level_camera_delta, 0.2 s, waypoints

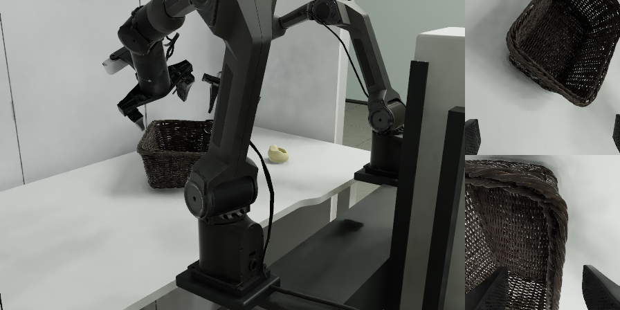R -29 332 1356, -36 86 -36, 92 40 2, 55. L -144 242 1023, 2 76 65, 75 -44 50, 100. Camera 470, 0 31 95, 100 0 0

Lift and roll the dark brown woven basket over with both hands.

R495525495500500501501
